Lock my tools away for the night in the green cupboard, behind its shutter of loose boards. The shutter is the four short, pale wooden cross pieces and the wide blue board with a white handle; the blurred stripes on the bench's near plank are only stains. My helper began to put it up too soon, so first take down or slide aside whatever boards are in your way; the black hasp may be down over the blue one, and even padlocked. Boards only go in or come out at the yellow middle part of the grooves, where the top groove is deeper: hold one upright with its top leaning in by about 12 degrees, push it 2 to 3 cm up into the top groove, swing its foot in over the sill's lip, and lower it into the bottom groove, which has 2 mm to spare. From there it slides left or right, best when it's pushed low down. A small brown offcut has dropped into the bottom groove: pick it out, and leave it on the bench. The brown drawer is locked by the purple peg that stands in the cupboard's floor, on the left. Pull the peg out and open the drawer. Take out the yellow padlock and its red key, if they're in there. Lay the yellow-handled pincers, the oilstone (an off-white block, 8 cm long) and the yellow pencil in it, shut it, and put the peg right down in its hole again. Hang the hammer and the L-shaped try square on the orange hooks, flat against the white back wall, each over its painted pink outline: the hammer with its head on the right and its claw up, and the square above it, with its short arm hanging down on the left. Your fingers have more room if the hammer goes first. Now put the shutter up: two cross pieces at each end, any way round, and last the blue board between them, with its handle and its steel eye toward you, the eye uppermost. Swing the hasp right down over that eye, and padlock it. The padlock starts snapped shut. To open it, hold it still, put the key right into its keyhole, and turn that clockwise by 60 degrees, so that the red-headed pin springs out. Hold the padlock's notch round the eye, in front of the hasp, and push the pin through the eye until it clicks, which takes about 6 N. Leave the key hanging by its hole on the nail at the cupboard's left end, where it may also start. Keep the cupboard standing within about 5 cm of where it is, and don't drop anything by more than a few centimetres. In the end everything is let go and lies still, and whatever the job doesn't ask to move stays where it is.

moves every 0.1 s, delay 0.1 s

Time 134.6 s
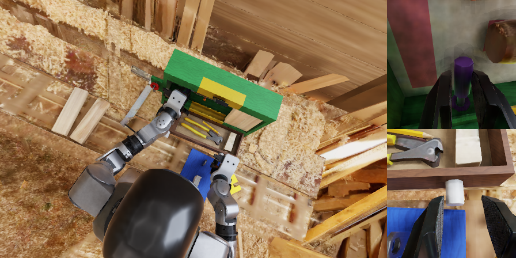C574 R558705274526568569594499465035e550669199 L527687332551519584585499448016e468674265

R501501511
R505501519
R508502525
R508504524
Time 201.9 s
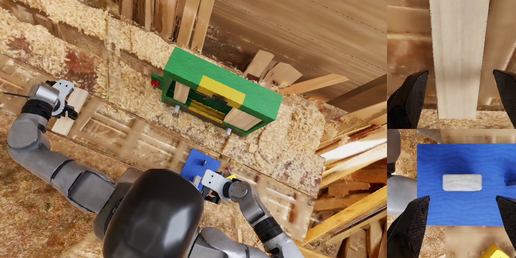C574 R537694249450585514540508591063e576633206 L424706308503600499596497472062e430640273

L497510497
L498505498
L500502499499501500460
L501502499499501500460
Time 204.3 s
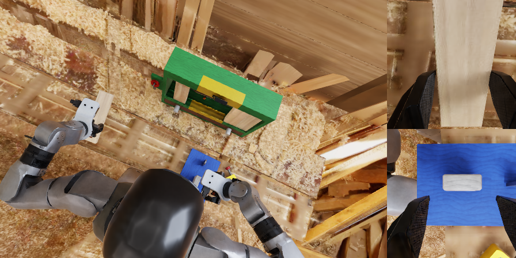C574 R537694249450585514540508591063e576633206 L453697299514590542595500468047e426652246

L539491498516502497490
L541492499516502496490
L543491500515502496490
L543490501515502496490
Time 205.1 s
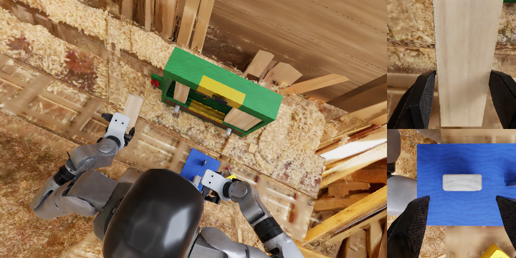C574 R537694249450585514540508591063e576633206 L477695298521573565594503467047e436665240

L546489503514502494490
L546489502513502493490
L546490502513502494490
L545490502513502494490
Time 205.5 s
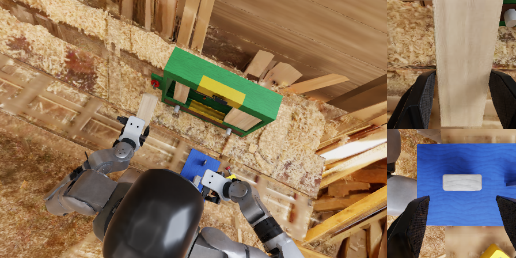C574 R537694249450585514540508591063e576633206 L490693300526563574594502466047e441669242

L531492501509502496490
L531491501508502495490
L535489502509501494490
L545487503512501492490
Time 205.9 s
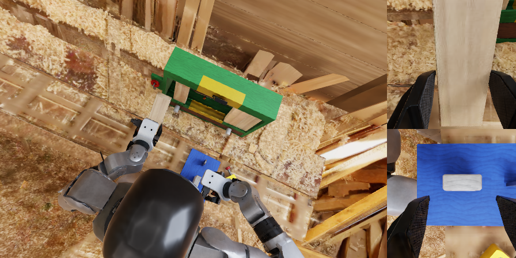C574 R537694249450585514540508591063e576633206 L502691302529552580594502465047e448673244

L532491500508501495490
L531490500509502495490
L536488501510502494490
L543486502511502492490
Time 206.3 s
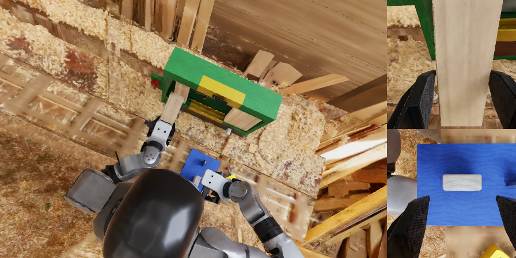C574 R537694249450585514540508591063e576633206 L511690303531544584593502465047e455676246

L533489500508502494490
L527490500507501495490
L524489500507501495490
L525488499507502494490
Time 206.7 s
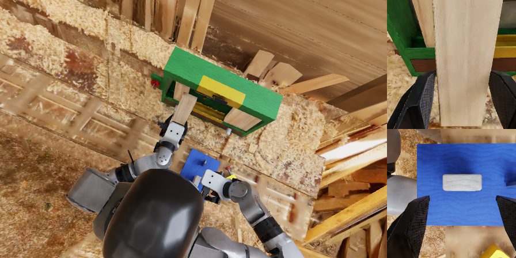C574 R537694249450585514540508591063e576633206 L521689304533535587593502464047e462677249

L522489499507502495490
L520489498506502495490
L518488498505502495490
L515488498504502495490
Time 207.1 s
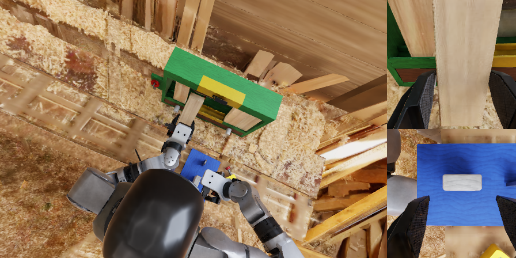C574 R537694249450585514540508591063e576633206 L527689305534529589593502464047e467678250

L513488498504501495490
L513488497503501495490
L513488497503502495490
L513488497504502496490
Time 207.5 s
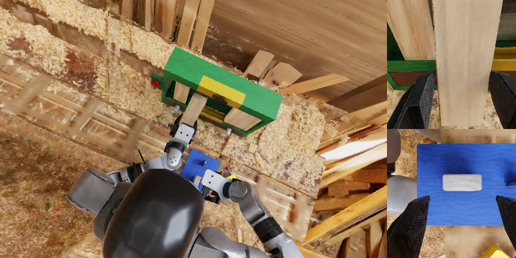C574 R537694249450585514540508591063e576633206 L529689305534528590593501464047e468678250

L512488497504502496490
L511488497503502496490
L509488497502502495490
L508488497502502496490
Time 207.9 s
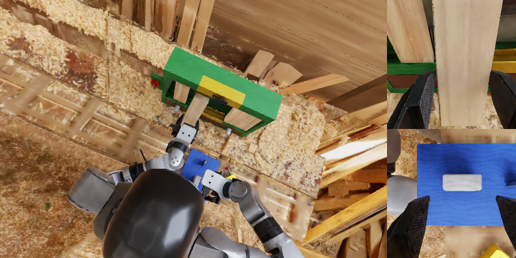C574 R537694249450585514540508591063e576633206 L530689305535526590593502464047e469678251

L508488497502502496490
L508488496502501496490
L508488496502501496490
L506490497502501497490
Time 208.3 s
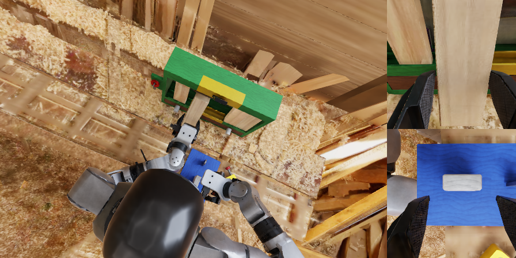C574 R537694249450585514540508591063e576633206 L531687305536525590593500463047e470678251

L503493499
L502496499
L501499500
hold
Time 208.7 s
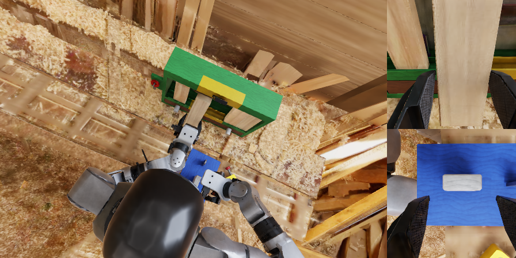C574 R537694249450585515540508591063e576633206 L532686305537523590593499462047e470678251

hold
hold
hold
hold
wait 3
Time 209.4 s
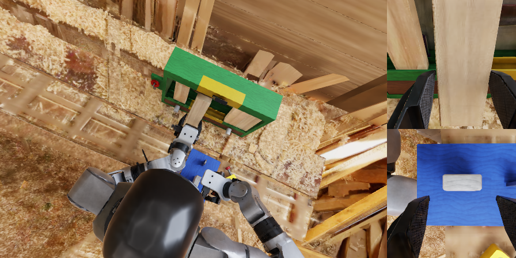C574 R537694249450585515540508591063e576633206 L532686305537523590593499463047e471678251

L502499505501500499490
L504499509502501498490
L505499512
L504501514502500498490
L504502515
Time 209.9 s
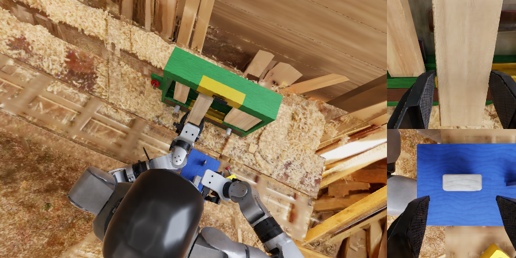C574 R537694249450585515540508591063e576633206 L534685308538520590592499461047e472677253

L505502514502500498490
L503501509
L500502505
L499501502
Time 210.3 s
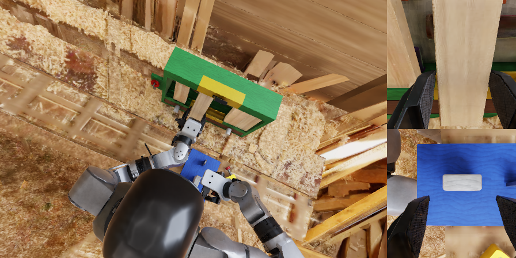C574 R537694249450585515540508591063e576633206 L536685311539517591592499461047e473677255

L499500502
L499498502
L499496502
L500494502
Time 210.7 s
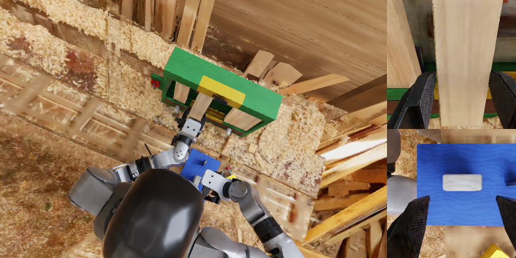C574 R537694249450585515540508591063e576633206 L535685311538517591592498461047e473677255

L500493502
L499493502501499499490
L499493501
L499492502
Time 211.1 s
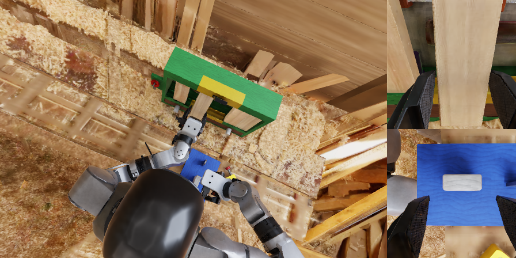C574 R537694249450585515540508591063e576633206 L536683311539517591592498461047e474677256

L499490503
L500490503
L499490504501500500490
L499490504
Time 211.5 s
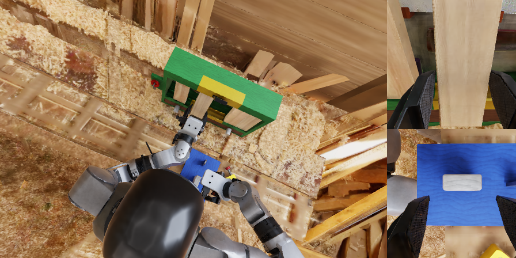C574 R537694249450585515540508591063e576633206 L536680312539516591592498461047e474677256

L499490504
L500493503
L499497502
L499499502501499499490
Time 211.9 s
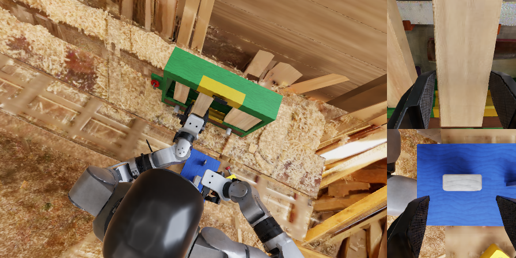C574 R537694249450585515540508591063e576633206 L536678312539515591592498460047e474676257

L499498503502499498490
L500498504503499498490
L500496505504500499490
L501497507507500498490
